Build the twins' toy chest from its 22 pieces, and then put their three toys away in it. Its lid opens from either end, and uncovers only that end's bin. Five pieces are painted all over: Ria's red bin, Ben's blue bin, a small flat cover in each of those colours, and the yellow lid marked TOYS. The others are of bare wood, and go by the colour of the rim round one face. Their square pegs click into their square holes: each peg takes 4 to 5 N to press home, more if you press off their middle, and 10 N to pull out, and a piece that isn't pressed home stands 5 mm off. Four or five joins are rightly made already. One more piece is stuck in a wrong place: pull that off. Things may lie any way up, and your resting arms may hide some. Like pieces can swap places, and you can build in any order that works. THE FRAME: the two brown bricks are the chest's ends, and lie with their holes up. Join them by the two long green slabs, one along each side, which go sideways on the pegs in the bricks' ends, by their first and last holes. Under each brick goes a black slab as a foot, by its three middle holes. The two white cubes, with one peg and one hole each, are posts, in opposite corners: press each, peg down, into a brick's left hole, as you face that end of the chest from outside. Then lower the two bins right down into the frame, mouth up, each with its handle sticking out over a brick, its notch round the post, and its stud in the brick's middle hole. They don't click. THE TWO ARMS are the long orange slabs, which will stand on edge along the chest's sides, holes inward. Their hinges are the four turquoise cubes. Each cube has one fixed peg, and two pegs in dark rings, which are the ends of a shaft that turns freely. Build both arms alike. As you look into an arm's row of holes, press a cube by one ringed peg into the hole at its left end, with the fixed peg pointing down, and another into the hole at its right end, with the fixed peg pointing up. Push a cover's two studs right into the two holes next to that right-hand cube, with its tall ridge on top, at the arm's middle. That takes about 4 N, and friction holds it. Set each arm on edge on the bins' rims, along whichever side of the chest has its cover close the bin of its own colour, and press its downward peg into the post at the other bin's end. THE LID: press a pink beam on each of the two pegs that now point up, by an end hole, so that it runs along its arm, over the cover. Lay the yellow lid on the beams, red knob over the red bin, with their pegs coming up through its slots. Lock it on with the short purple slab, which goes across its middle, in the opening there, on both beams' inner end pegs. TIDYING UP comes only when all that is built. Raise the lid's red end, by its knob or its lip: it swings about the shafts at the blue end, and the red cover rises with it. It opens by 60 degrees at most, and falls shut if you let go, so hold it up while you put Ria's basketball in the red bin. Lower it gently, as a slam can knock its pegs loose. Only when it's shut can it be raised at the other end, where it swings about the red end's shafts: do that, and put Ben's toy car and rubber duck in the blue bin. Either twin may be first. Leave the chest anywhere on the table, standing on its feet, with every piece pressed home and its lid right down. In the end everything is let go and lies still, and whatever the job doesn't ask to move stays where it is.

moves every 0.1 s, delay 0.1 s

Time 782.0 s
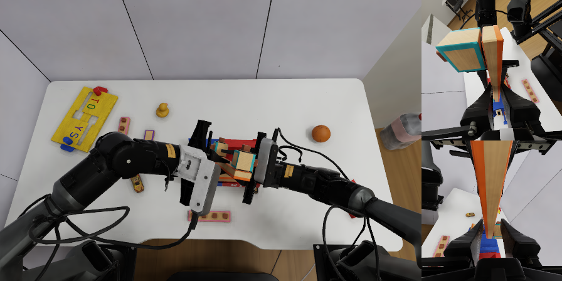C567 R499652306406517529520459589038 L504636295571569515476543413015

R501503499 L501499502
R501503499 L501500502
R515501495 L501500502
R529499491 L501499502
R528500490499501498500 L501499502
R527507501499505496540 L501500501
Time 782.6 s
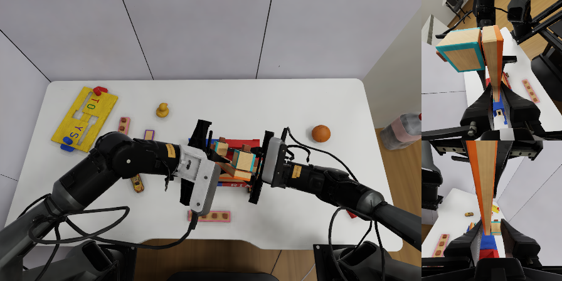C567 R504650305406516531521458588038 L504636295571569515476544413015

R528511516500511494540
R529514523500513494540
R530517528500516492525
R530520530500517490513 L501500502
